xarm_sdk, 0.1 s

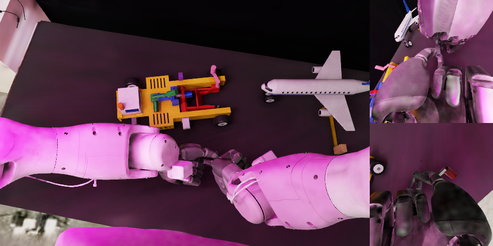R 356 -136 50, 57 -40 -72, -14 -91 39, 12, tips -43 -86 195, -42 -106 195, -26 -78 97, -6 -81 91, 13 -87 80. L 360 -67 68, 13 -98 -13, -40 7 -91, 9, tips -45 89 189, -46 106 189, -28 80 95, -8 83 91, 11 89 80. Camera 220 2 802, 30 5 -95, 16 -99 0
right.set_servo_cartesian([355.8, -135.5, 50.5, 151.5, -35.0, 8.4])
right.set_gripper_position(109)
right.move_thumb(-43.3, -86.0, 195.0)
right.move_index(-42.4, -105.5, 194.7)
right.move_middle(-26.1, -78.4, 96.9)
right.move_ring(-6.4, -81.1, 91.3)
right.move_little(12.7, -87.2, 79.9)
left.set_servo_cartesian([359.7, -66.5, 68.1, -98.3, -22.5, -169.4])
left.set_gripper_position(80)
left.move_thumb(-45.4, 89.0, 188.5)
left.move_index(-45.9, 106.0, 189.3)
left.move_middle(-27.9, 80.4, 94.6)
left.move_ring(-8.5, 82.7, 90.8)
left.move_little(10.7, 88.9, 80.4)

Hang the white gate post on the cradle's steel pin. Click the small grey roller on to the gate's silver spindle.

right.set_servo_cartesian([355.8, -135.7, 50.5, 151.5, -34.9, 8.4])
right.set_gripper_position(0)
right.move_thumb(-43.3, -85.9, 195.1)
right.move_index(-42.4, -105.6, 194.8)
left.set_servo_cartesian([360.7, -70.4, 67.1, -98.3, -22.4, -169.3])
left.set_gripper_position(0)
left.move_index(-45.9, 105.8, 189.2)
left.move_middle(-27.8, 80.4, 94.7)
left.move_ring(-8.5, 82.8, 90.6)
